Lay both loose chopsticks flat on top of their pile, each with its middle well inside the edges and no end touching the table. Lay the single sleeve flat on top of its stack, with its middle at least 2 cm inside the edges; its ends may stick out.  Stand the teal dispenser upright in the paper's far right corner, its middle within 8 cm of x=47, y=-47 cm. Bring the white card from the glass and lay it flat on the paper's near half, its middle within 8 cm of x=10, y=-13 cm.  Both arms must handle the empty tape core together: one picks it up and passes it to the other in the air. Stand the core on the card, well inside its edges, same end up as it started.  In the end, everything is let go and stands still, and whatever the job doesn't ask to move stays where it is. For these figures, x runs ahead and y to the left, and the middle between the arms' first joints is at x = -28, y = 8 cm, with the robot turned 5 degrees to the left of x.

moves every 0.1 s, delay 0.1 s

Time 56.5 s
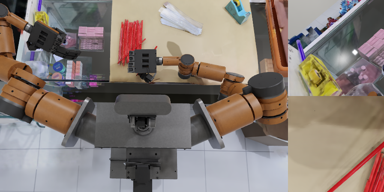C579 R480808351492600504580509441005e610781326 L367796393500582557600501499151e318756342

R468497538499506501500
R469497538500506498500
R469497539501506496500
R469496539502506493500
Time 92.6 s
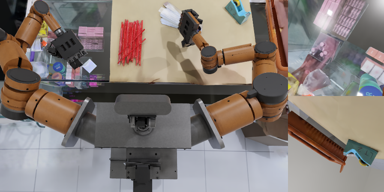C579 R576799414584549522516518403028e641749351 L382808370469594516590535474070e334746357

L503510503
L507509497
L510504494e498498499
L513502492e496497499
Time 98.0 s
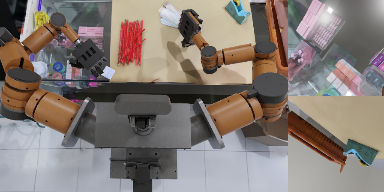C579 R576799414584549522516518403028e641749351 L411808355467594511593534485070e336751355

L496507512500510501500
L503507504500505500500
L510505498
L511504495
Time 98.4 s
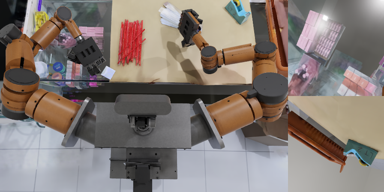C579 R576799414584549522516518403028e641749351 L409810361470594517589534469070e347751359

L512503495500499500500
L515502492500495500500
L517501489500492500500
L516500489500492500500
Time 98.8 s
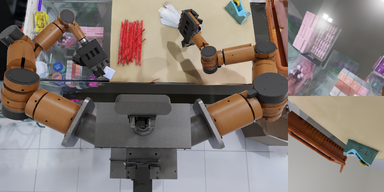C579 R576799414584549522516518403028e641749351 L414811358469594516590534472070e348753358

L517500489500492500500
L517501489500492500500
L517501489500493500500
L517500489500493500500
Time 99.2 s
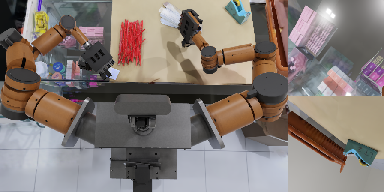C579 R576799414584549522516518403028e641749351 L423811352467594511593534486069e344755355

L517500490500492500500
L517501490501492500500
L517501490501492500500e497510492
L514500491500494500500e499510493
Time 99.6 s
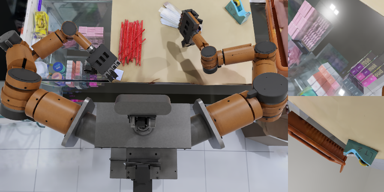C579 R576799414584549522516518403028e641749351 L431811348466594507594535498068e342758353

L512500493500495499500
L507500497
L501501499
hold
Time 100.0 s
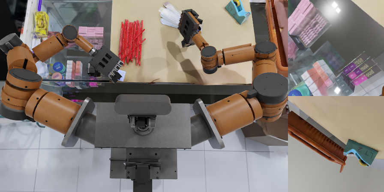C579 R576799414584549522516518403028e641749351 L435811345466594505594534504069e341760351

hold
L497493500
L494487500
L479490505500506500500
L464495509500512500500
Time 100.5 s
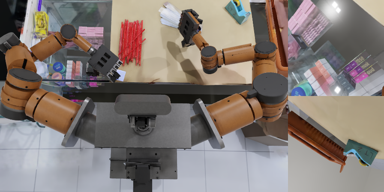C579 R576799414584549522516518403028e641749351 L431808346466594506594534502071e340759352

L477504507500509501500
L493511504500505501500
L504508501
L511504500
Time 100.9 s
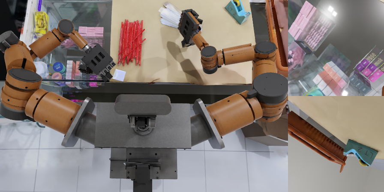C579 R576799414584549522516518403028e641749351 L423810348467594510593534491070e340757353

L514503499500498500500
L516502498
L519501496500497499500
L521500496500494499500
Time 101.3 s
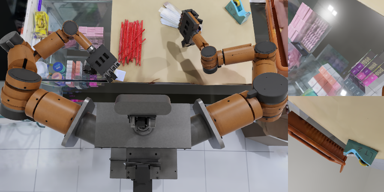C579 R576799414584549522516518403028e641749351 L430811347466594508594534493070e344759353

L520500496500494500500
L521500495501495500500
L521500495501495500500
L521500496500495500500
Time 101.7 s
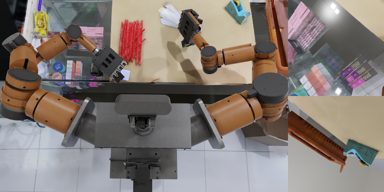C579 R576799414584549522516518403028e641749351 L440811345466594505594534502069e347761352

L521500496500495500500
L521500496500494500500
L521500496500494500500e511509496
L521500495500495500500e512509496
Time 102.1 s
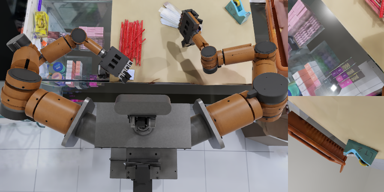C579 R576799414584549522516518403028e641749351 L449811343465594502593535511069e351763352

L519500496500496499500
L515500497501497499500
L508500498
hold
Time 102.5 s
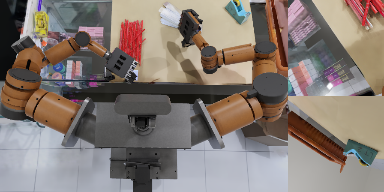C579 R576799414584549522516518403028e641749351 L456811342466594500593534517069e354766350

hold
hold
L497493500
L494486500
L478490506500507500500
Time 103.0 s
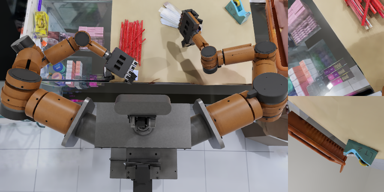C579 R576799414584549522516518403028e641749351 L455809341466594500593534517071e354765351

L462496511500513500500
L475503509500509501500
L489510506500505501500
L501508503
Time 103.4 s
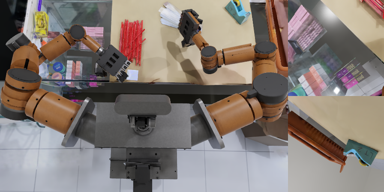C579 R576799414584549522516518403028e641749351 L445808345466594505594534504071e351762353

L511505501
L515503500500499500500
L516502499500498500500
L519501499500496499500
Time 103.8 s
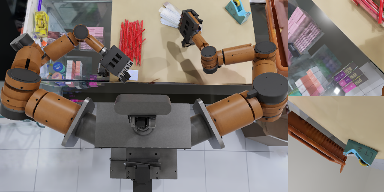C579 R576799414584549522516518403028e641749351 L449811345465594505594535504070e355763353

L522500498500494499500
L521500497500493500500
L521500497500494500500
L522500498500494500500
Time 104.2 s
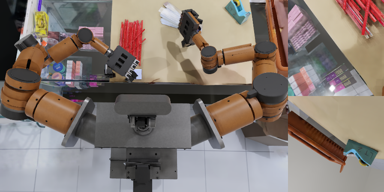C579 R576799414584549522516518403028e641749351 L458811344465594501593534513069e359765352

L522500498500494500500
L521500498501494500500
L521499498501494500500
L522499498500494499500e513507494
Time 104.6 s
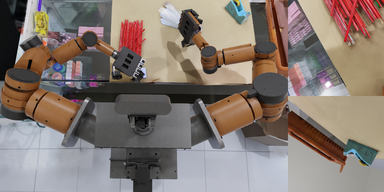C579 R576799414584549522516518403028e641749351 L466811343465594498591535521069e364766351

L522500498500494499500e514508494
L519500498500495500500
L515500498500496500500
L508500499
